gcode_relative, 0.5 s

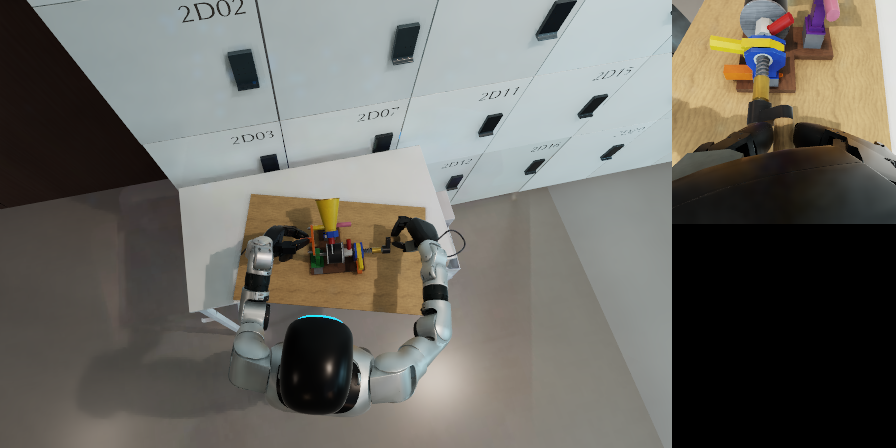R 379 -171 88, -8 70 -71, 99 16 5, 15, tips -26 75 134, -25 95 126, -55 42 57. L 346 76 115, 18 -98 -3, 74 15 -66, 13, tips 24 71 127, 29 93 125, 56 43 50. Camera -14 -21 1181, 36 2 -93, 8 -100 1

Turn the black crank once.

T1 G91 G1 X-30.8 Y-7.0 Z-0.4 A0.1 B-0.1 C-0.1 S0.0
T2 G91 G1 X0.0 Y0.0 Z0.0 A0.0 B0.0 C0.0 S0.0
